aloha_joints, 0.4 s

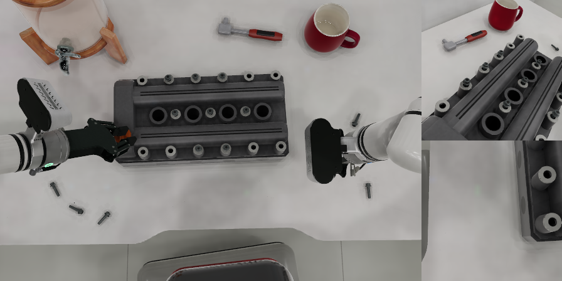R joints 35 70 -134 -104 -112 -69 148, 280 -229 101, 7 11 -99, 100 -8 6, 12. L joints -22 -73 120 83 72 53 -131, 347 154 156, 20 -65 -73, -82 -52 24, 22. Camera 160 12 972, 20 -2 -98, -10 -99 0
[-0.392, -1.270, 2.091, 1.441, 1.255, 0.919, -2.284, 0.35, 0.610, 1.222, -2.340, -1.822, -1.952, -1.203, 2.580, 0.19]

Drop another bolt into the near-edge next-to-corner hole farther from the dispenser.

[-0.389, -1.173, 2.137, 1.519, 1.275, 0.981, -2.379, 0.37, 0.534, 1.192, -2.272, -1.843, -1.883, -1.114, 2.542, 0.00]
